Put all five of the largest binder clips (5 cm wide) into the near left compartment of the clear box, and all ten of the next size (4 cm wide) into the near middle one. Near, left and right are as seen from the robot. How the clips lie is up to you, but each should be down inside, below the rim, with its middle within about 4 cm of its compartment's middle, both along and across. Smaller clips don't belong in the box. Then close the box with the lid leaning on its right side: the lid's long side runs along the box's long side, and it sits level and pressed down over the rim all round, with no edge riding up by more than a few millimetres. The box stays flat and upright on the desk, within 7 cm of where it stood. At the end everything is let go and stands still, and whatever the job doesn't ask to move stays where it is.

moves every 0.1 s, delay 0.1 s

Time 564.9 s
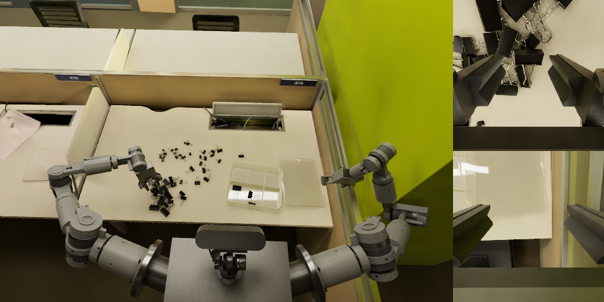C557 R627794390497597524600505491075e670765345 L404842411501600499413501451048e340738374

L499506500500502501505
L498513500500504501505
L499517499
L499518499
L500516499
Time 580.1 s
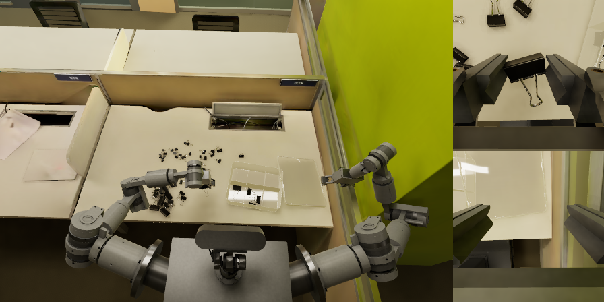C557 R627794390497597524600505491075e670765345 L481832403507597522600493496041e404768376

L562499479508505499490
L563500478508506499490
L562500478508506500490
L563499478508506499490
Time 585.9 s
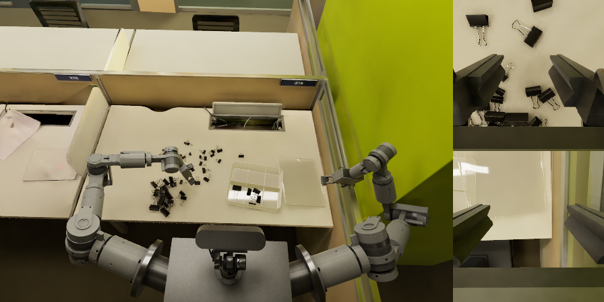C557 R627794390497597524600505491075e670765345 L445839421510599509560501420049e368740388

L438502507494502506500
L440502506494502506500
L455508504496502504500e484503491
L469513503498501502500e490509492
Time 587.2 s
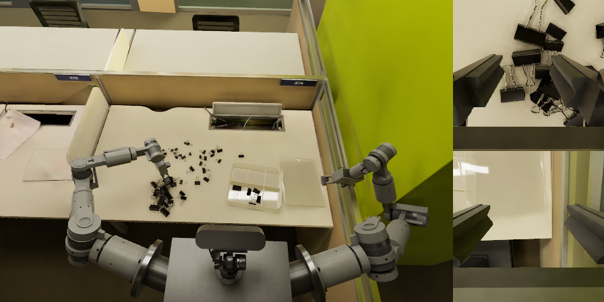C557 R627794390497597524600505491075e670765345 L417849426500600500557500418051e358741384

L500519499
L500517499
L500514499
L500508500500500500478
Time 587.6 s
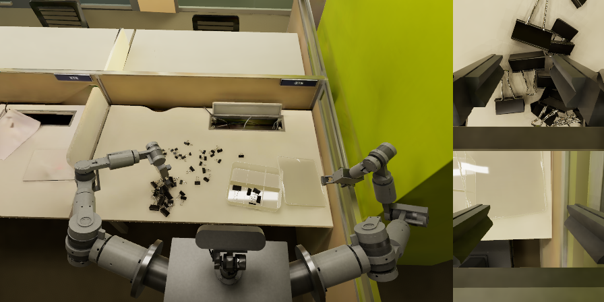C557 R627794390497597524600505491075e670765345 L417856426500600500558500418051e359744383

L500502500500500500478
L500500500500500500484
L500500500500500500492
L500500500500500500492
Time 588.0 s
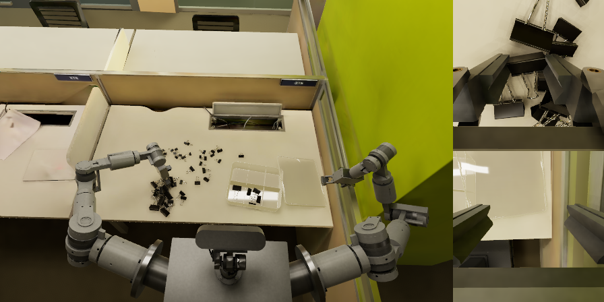C557 R627794390497597524600505491075e670765345 L417857426500600500557500418038e359744383

L500500500500500500492
L500491500
L500482500
L500471500
L500464501
L500470501
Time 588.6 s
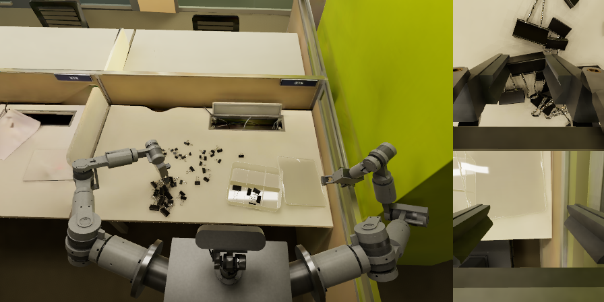C557 R627794390497597524600505491075e670765345 L416846426500600500557501418038e358741384

L500479501
L500489501
L499498500
hold
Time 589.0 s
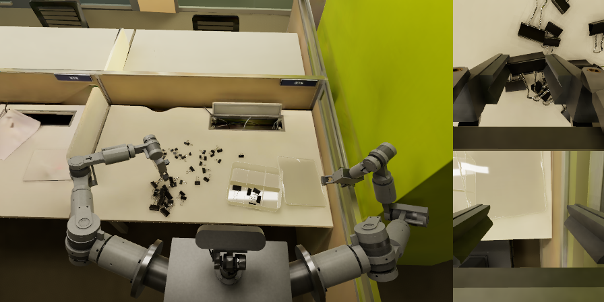C557 R627794390497597524600505491075e670765345 L416841426500600501557501418037e357737385

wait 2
L509498499500502499490
L519495497500504499490
L536491494502508498490
L550489493503511498490
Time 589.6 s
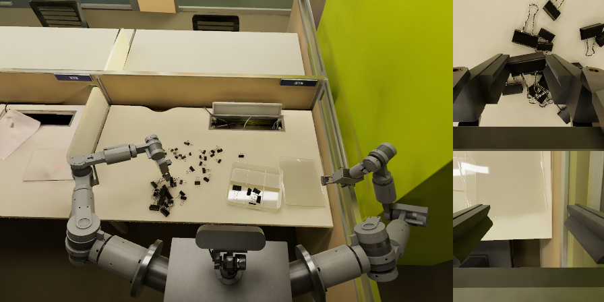C557 R627794390497597524600505491075e670765345 L424839424501600501552500414037e361737386

L556488493502513498490
L560486491502514497490
L561487490503513497490e537508509
L561488491503513498490e540509508
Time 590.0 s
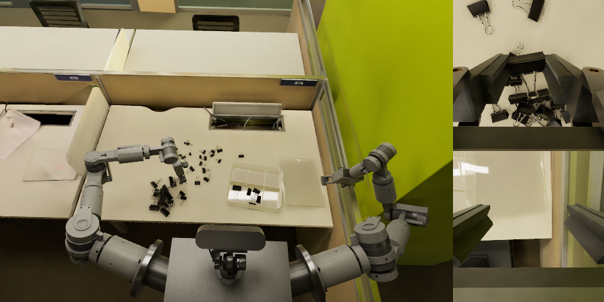C557 R627794390497597524600505491075e670765345 L449833420506600504534502406037e374738390

L563491490503514497490
L563493490504514496490
L562495491506513496490
L563498490507513496490
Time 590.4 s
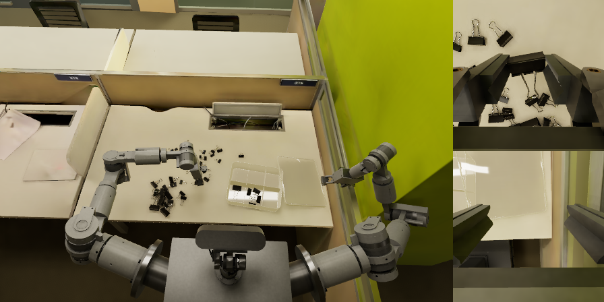C557 R627794390497597524600505491075e670765345 L476830414512599509515507401037e392740392

L562499491506513496490
L563500490506513496490e541512494
L563500490507512496490e541514492
L561502489506512496490
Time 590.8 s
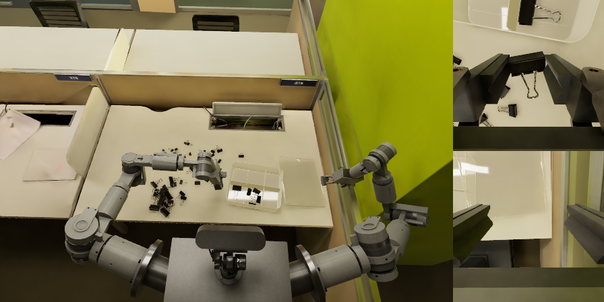C557 R627794390497597524600505491075e670765345 L502830409521597515497516401037e409743390

L555501490505511496490
L547500492505510496490
L533500494504507498490
L521500496502504499490
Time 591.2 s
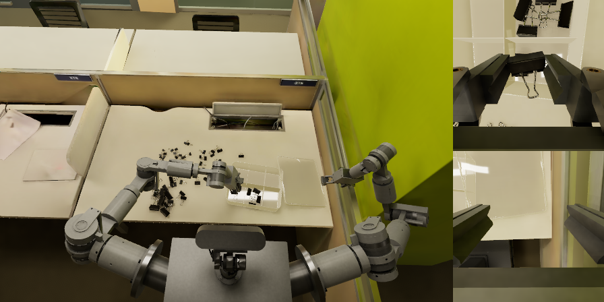C557 R627794390497597524600505491075e670765345 L522830405529594518484523404037e421744386

L511500498
L503499499
hold
hold
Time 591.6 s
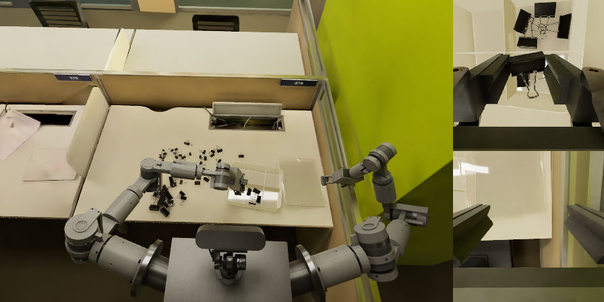C557 R627794390497597524600505491075e670765345 L524830405529594518482524405037e426744385

hold
L511501497500501500507
L521501494501503500500
L535501489501505499500
L546501485501506499500
L540503486501505499500
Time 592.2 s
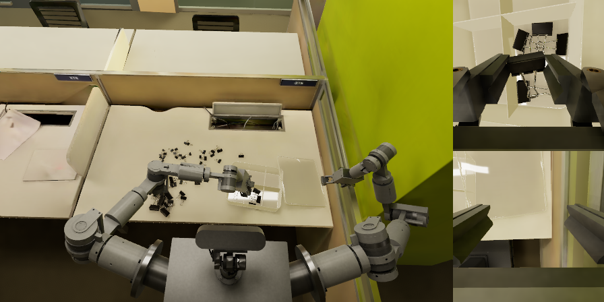C557 R627794390497597524600505491075e670765345 L538831401531593518476526406037e434744381

L531505488500504500500
L516517494
L505527498
L501532498
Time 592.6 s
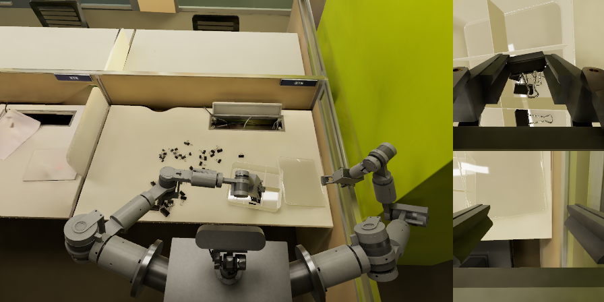C557 R627794390497597524600505491075e670765345 L546837398531593517473526407037e444745374

L500534499
L503526498
L506518498e509502492
L504509498500500499514e506497498
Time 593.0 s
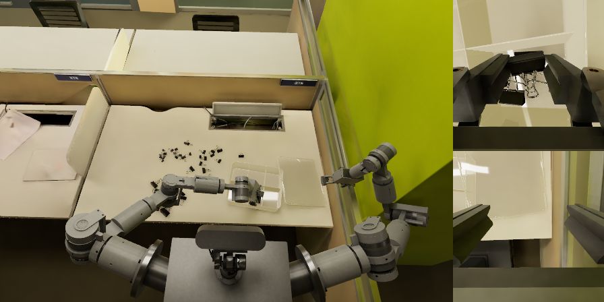C557 R627794390497597524600505491075e670765345 L547849397531593517473526407037e446750370

L501502499500500500508
L500500500500500500505
hold
hold
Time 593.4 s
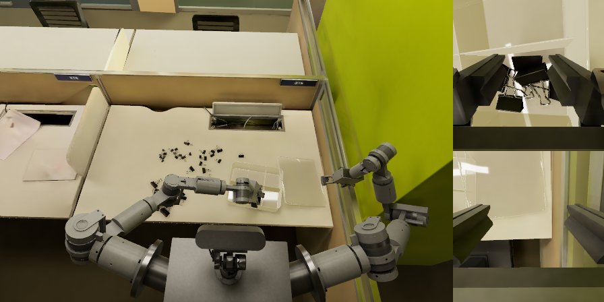C557 R627794390497597524600505491075e670765345 L548849396532593516473526407046e447749370

hold
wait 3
L499491500
L498480501
L495471501
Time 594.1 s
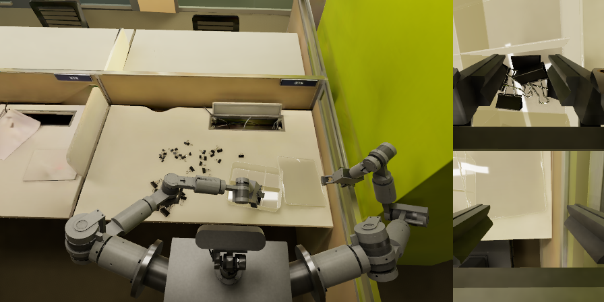C557 R627794390497597524600505491075e670765345 L547846396532593517473526407046e445747372

L493466502
L478478505499496501500
L464490507498491501500
L449497508497488502500
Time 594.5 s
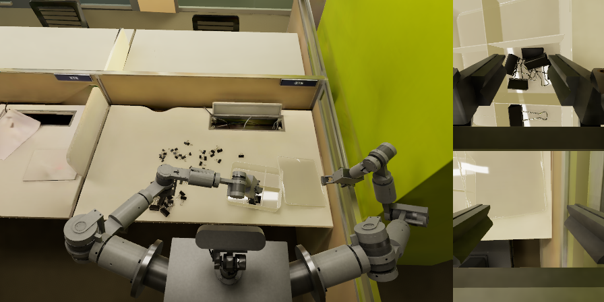C557 R627794390497597524600505491075e670765345 L538836398530594517479524405046e436743380

L440501509496486502500
L436503510496485502500
L435502510496484502500
L436502510496484502500
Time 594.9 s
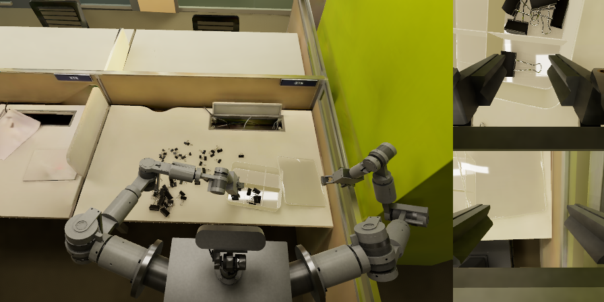C557 R627794390497597524600505491075e670765345 L512836403523596517501518402046e417745387

L436502509496485502500
L436503509495485502500
L435503510495484502500
L436502508496484502504e453510494
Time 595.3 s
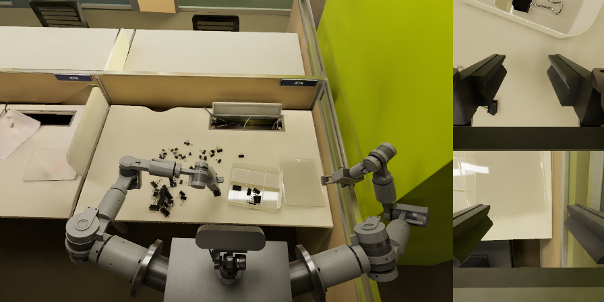C557 R627794390497597524600505491075e670765345 L485837408516597516524512404046e396747389

L435502509496485502500e453510491
L436503508495484502505
L437503508495484502500
L436503508495485502500
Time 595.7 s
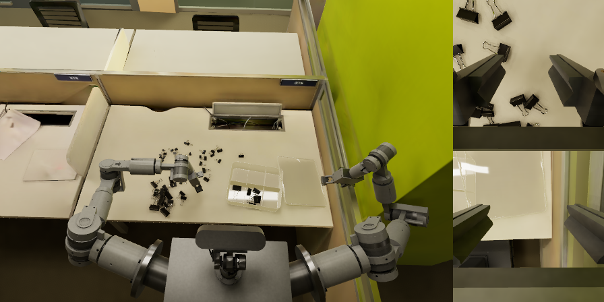C557 R627794390497597524600505491075e670765345 L458838413510599512546506411049e376749386

L436502508496484502500
L435502508496484502500e460500484
L435502508495484502500e463500482
L437502508495484502500
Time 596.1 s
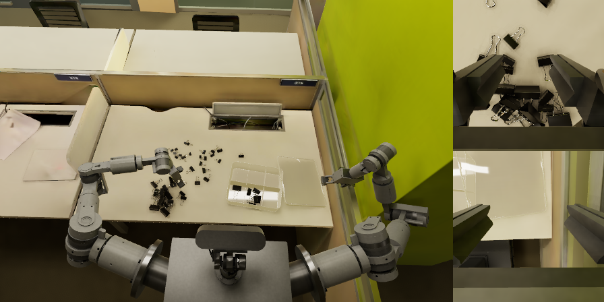C557 R627794390497597524600505491075e670765345 L431839417505600507565502424049e359747381

L436502508496484503500
L441502507496485502505
L448502506496487501505
L463511504498491501500
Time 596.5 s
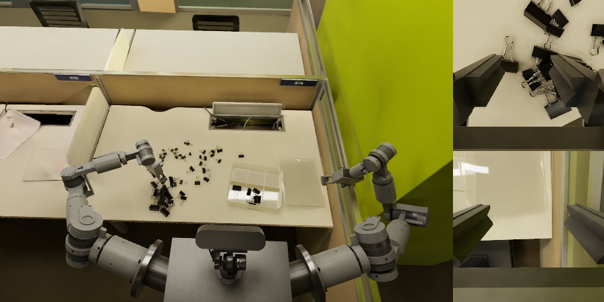C557 R627794390497597524600505491075e670765345 L406840421501600501580500440052e347745376

L477520502499496501500e495509491
L489520500e501512494
L498519499
L500511500
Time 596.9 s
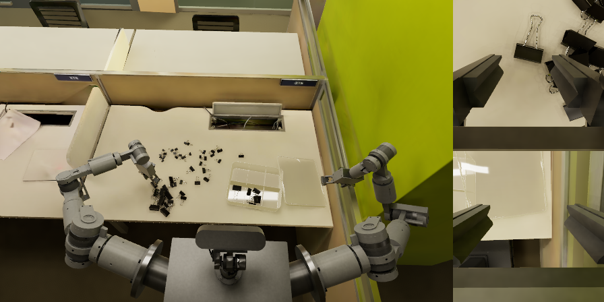C557 R627794390497597524600505491075e670765345 L400848422500600500583500444053e344747373

L500502500
hold
hold
L500507500500498500500
L499514499500496500500
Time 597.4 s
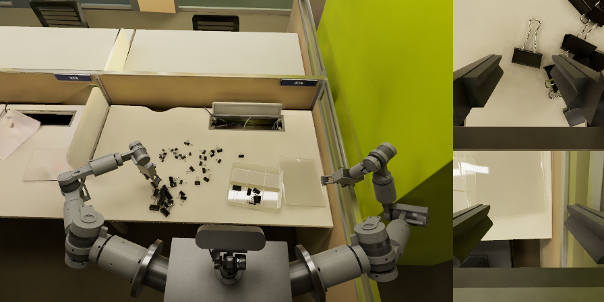C557 R627794390497597524600505491075e670765345 L400849422500600500583500445053e345749373

L499518499
L500520499
L501518499
L501515500
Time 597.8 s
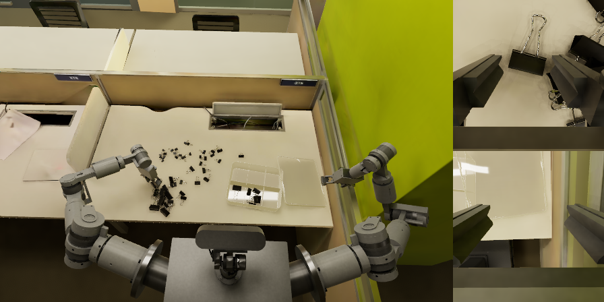C557 R627794390497597524600505491075e670765345 L400857422500600500585500447053e346751372

L500508500500500500476
L500502499500500499476
L500500500500500500483
L500500500500500500490
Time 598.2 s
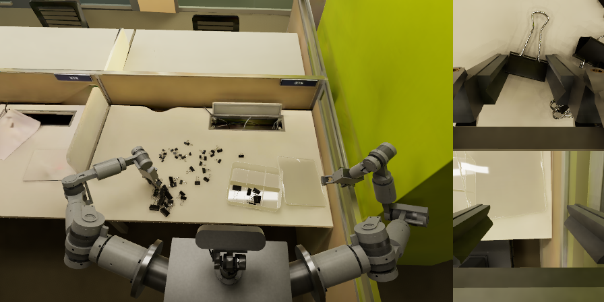C557 R627794390497597524600505491075e670765345 L400859422501600501585500447040e347752372

L500500500500500500490
L500500500500500500490
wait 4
L500490500
L500480500
L499468500
L500459500
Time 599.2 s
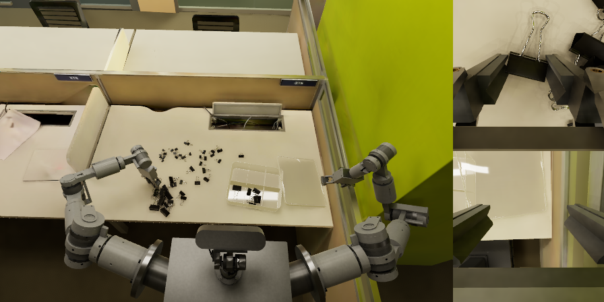C557 R627794390497597524600505491075e670765345 L400852421500600500584500446040e345750372

L500467501
L499477501
L500488501
L500497501
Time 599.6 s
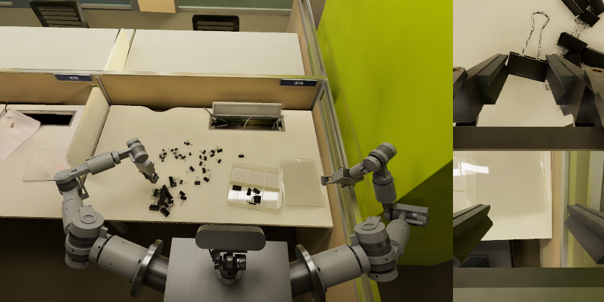C557 R627794390497597524600505491075e670765345 L399841421500600500584500446040e343745373

hold
hold
L510499499500503500490
L520497499501505499490
L538495497502510498490
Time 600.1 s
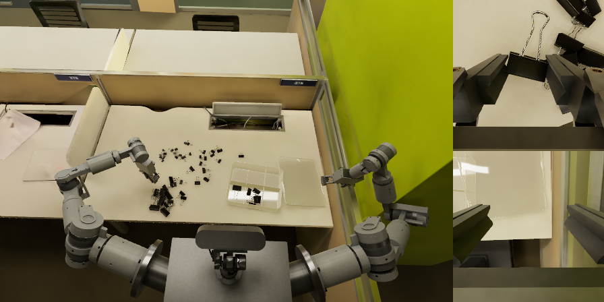C557 R627794390497597524600505491075e670765345 L403840421501600500583499444040e346746375

L552494495502515498490
L559494495502517498490
L561493495503518498490
L563492494503518498490
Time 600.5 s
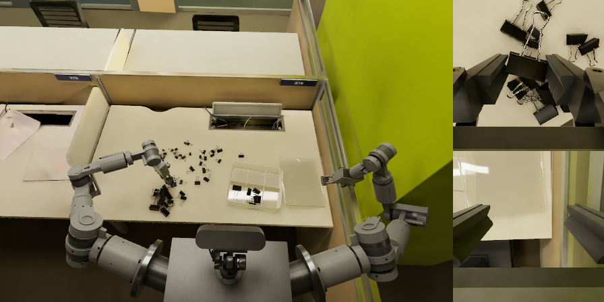C557 R627794390497597524600505491075e670765345 L428838418505600503566499425040e358748380

L564493494503518498490e543512514
L564494494503518498490e545512512
L564496493503518498490
L563496495505517497490
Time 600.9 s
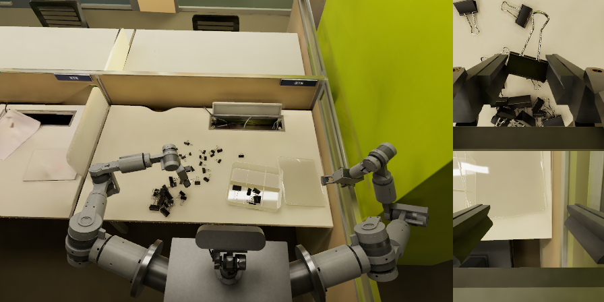C557 R627794390497597524600505491075e670765345 L454835414509599506543501410040e376751385

L564497494506517497490
L564499493506517497490
L565500493506516497490
L564500493507516497490e546507498
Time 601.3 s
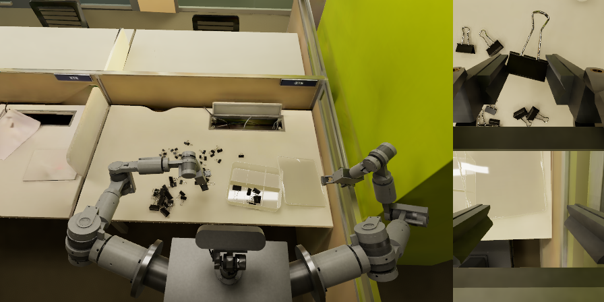C557 R627794390497597524600505491075e670765345 L481835410516598512520508402040e394753386

L564500493507517497490e545507495
L563501493506516497490
L563501494507516497490
L557499495506515497490
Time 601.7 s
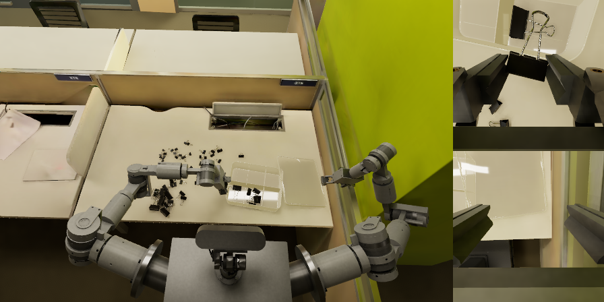C557 R627794390497597524600505491075e670765345 L509835407524596517495518402040e412754384

L548499495505512498490
L535499495504508499490
L522500497502505499490
L511500499501503499490
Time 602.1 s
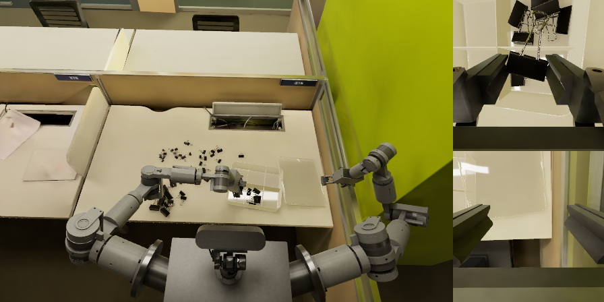C557 R627794390497597524600505491075e670765345 L525835404529594518483524405040e423752382

L503500500
hold
hold
L509501501499494502507
L518501501498489503500
